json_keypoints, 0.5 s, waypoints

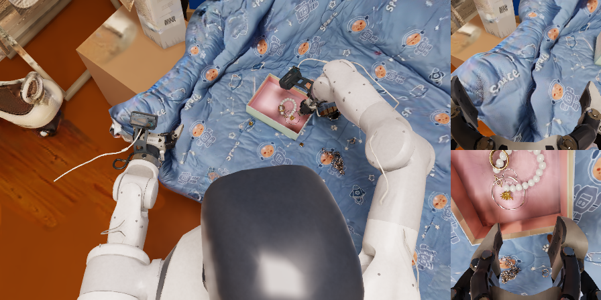R 576 -200 76, 15 14 -98, 75 -66 3, 58. L 459 247 195, 95 -13 -28, -13 -99 0, 126. Camera -5 43 1239, 34 1 -94, 4 -100 0
{"right": {"points": [557.4, -216.3, 193.5, 546.7, -174.0, 75.1, 605.0, -225.7, 77.1]}, "left": {"points": [345.1, 262.9, 228.6, 449.4, 174.9, 195.2, 469.0, 319.8, 194.6]}}

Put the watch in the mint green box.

{"right": {"points": [549.7, -224.8, 198.7, 558.1, -180.5, 80.8, 594.3, -250.1, 83.3]}}
